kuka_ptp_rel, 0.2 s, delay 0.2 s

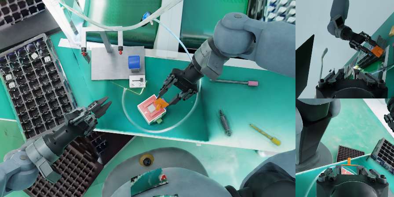R joints -136 -20 87 115 29 20 -54, 292 -115 212, -22 65 -73, 75 59 31, 35. L joints 131 29 -44 -121 12 -25 -50, 331 41 283, 35 -94 1, -49 -19 -85, 21. Camera 154 -17 1129, 17 -6 -98, -33 -94 0

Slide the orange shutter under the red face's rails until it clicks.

R: PTP_REL {A1 -1.01, A2 -0.87, A3 0.39, A4 -1.25, A5 3.65, A6 1.07, A7 1.37}
R: GRIP(23.8)
L: PTP_REL {A1 -3.27, A2 0.77, A3 2.55, A4 -0.71, A5 -5.14, A6 -3.30, A7 3.16}
L: GRIP(20.2)
